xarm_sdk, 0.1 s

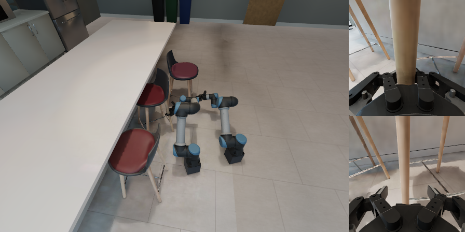R 836 -67 271, 45 82 -35, 85 -51 -9, 84. L 577 396 319, -31 89 -35, 95 29 -11, 15. Camera -834 661 1746, 68 -17 -71, -25 -97 0
right.set_servo_cartesian([835.6, -66.9, 271.4, -165.3, -68.9, 45.4])
right.set_gripper_position(844)
left.set_servo_cartesian([576.9, 395.5, 319.3, -162.5, -68.6, 90.4])
left.set_gripper_position(150)

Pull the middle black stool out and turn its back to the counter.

right.set_servo_cartesian([835.8, -67.0, 271.7, -165.4, -68.9, 45.4])
right.set_gripper_position(847)
left.set_servo_cartesian([586.6, 389.7, 318.7, -163.6, -68.6, 90.5])
left.set_gripper_position(146)
